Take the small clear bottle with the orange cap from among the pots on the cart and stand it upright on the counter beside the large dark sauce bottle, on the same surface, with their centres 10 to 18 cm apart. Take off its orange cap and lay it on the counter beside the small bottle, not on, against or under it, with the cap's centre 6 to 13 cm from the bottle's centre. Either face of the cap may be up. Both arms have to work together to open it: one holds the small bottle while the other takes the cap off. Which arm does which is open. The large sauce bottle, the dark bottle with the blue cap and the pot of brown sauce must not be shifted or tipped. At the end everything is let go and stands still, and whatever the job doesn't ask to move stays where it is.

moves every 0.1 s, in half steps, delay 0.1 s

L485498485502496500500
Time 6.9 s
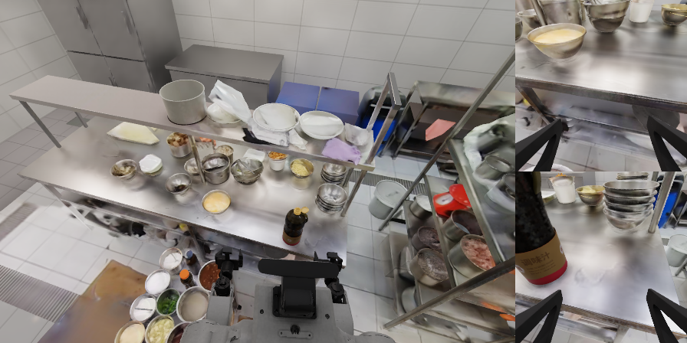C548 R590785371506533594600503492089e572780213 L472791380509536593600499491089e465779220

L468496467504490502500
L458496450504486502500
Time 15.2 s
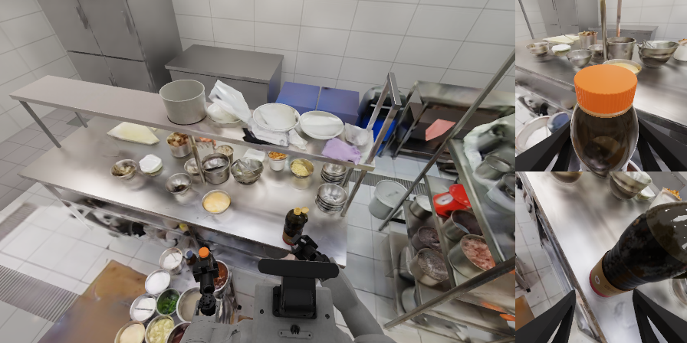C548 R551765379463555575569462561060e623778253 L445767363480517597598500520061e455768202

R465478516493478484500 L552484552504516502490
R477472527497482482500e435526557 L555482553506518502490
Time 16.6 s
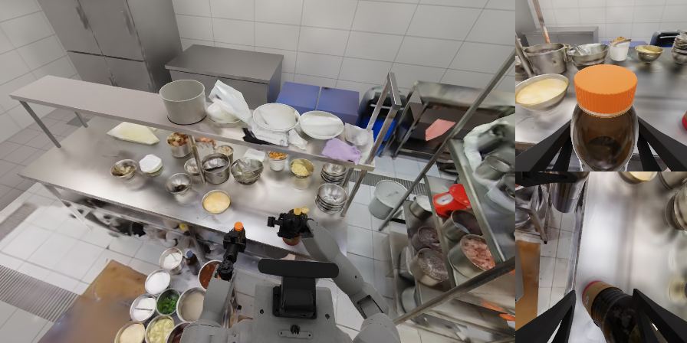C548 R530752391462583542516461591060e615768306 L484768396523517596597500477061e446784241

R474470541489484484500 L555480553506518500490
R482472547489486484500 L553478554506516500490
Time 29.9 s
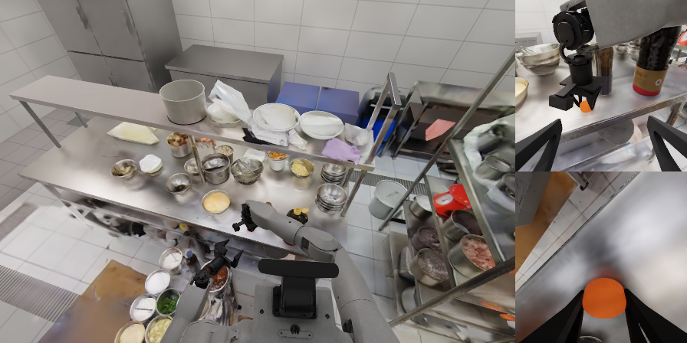C548 R496813421500600499449501586042e572733349 L479775378562514577578500437089e418770231

hold
R498500500500500500521
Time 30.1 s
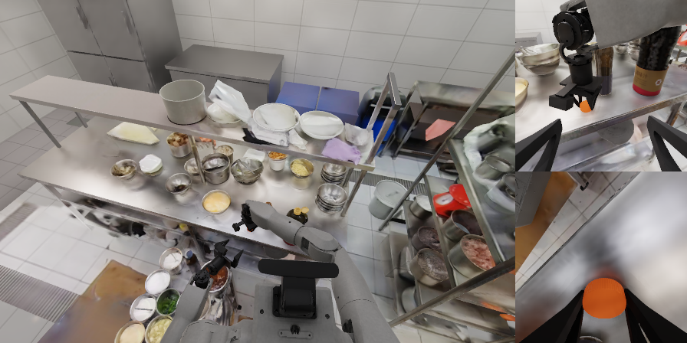C548 R496813421501600499449501586042e572733349 L479775378562514577578500437089e418770231

R498500498500500500521
R498500500500500500516
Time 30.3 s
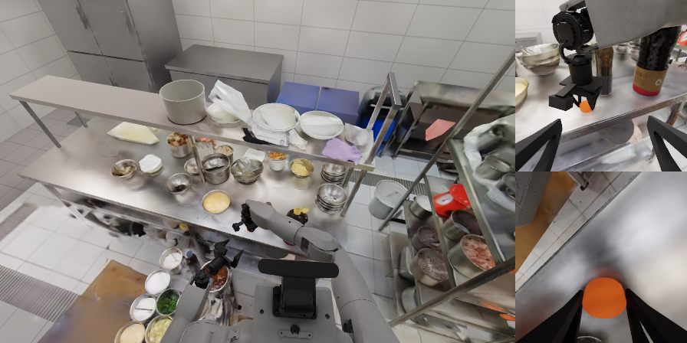C548 R495813421501600499449501586052e572733349 L479775378562514577578500437089e418770231

hold
hold
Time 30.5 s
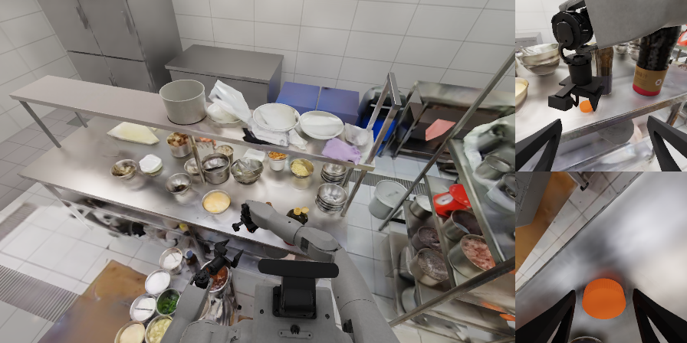C548 R495813421501600499449501586061e572733349 L479775378562514577578500437089e418770231

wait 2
R500478500
R500456500
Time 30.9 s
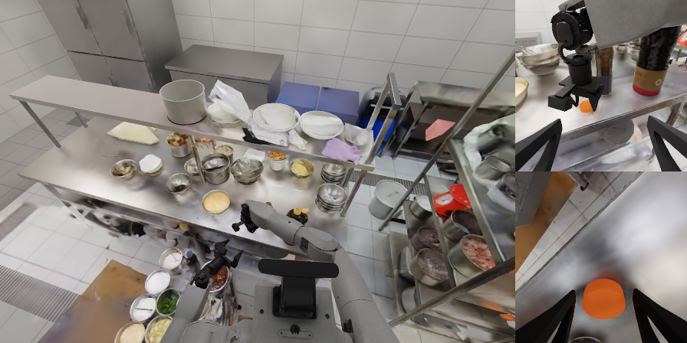C548 R495813421501600499449501586061e572733349 L479775378562514577578500437089e418770231

R500418502
R502386508
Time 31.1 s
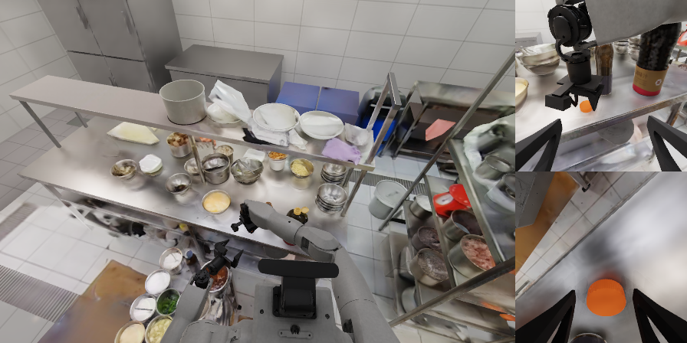C548 R494809419501600498448502585061e573731350 L479775378562514577578500437089e418770231

R509374514
R511380514
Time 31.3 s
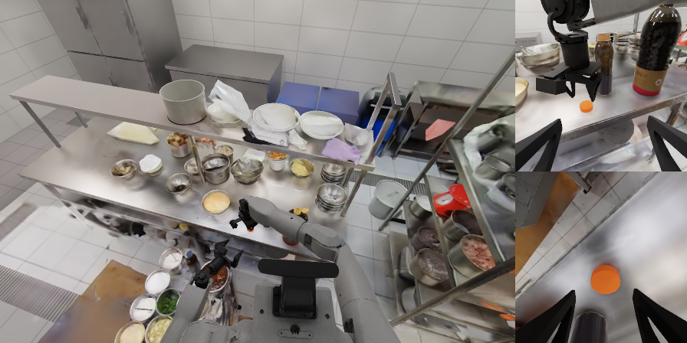C548 R493798419501600498448502585061e576727352 L479775378562514577578500437089e418770231

R506432508
R502474504
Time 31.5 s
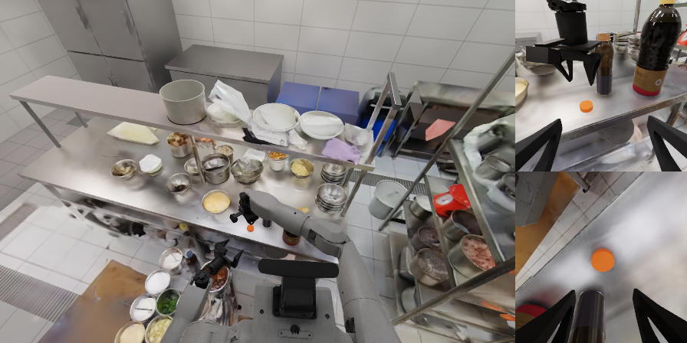C548 R494789420501600499448501586061e578723354 L479775378562514577578500437089e418770231

R504506496
R504510494
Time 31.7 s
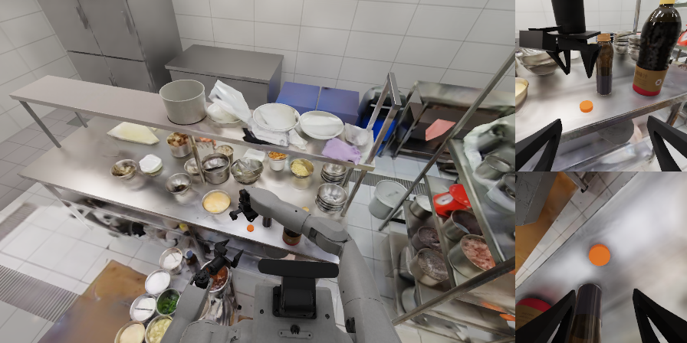C548 R494784421500600500448500585061e579721355 L479775378562514577578500437089e418770231

R502504498
hold
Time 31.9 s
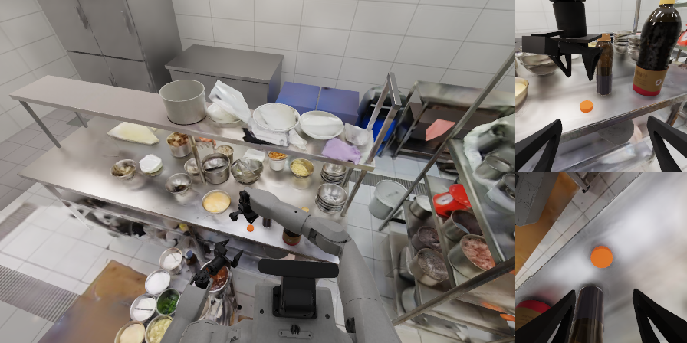C548 R494785421500600499448501585061e579721354 L479775378562514577578500437089e418770231

hold
hold
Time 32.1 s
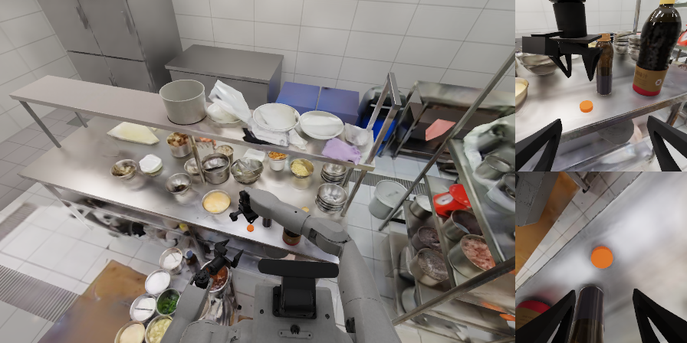C548 R494786421500600499448501586061e579721354 L479775378562514577578500437089e418770231

hold
hold
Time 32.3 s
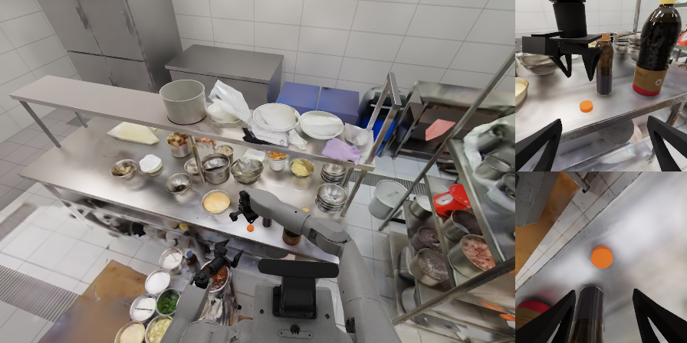C548 R494786421500600499448501586061e579721354 L479775378562514577578500437089e418770231

hold
hold
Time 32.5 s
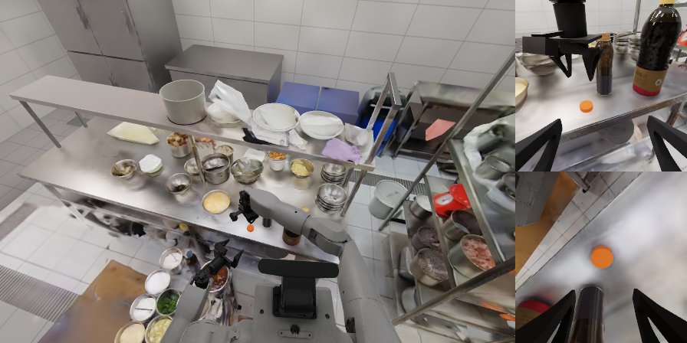C548 R494786421500600499448501586061e579721354 L479775378562514577578500437089e418770231

hold
hold
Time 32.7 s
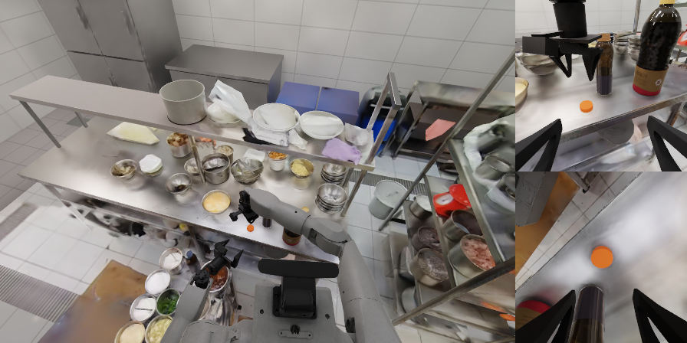C548 R494786421500600499448501586061e579721354 L479775378562514577578500437089e418770231

hold
hold
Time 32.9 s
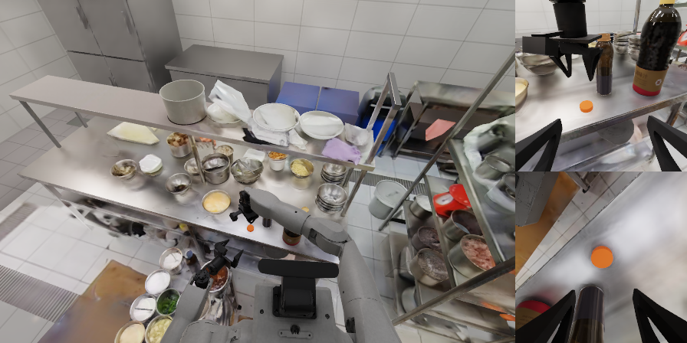C548 R494786421500600499448501586061e579721354 L479775378562514577578500437089e418770231

hold
hold
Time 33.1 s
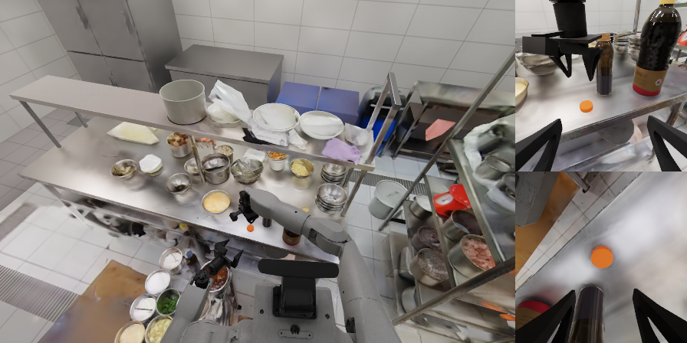C548 R494786421500600499448501586061e579721354 L479775378562514577578500437089e418770231

done
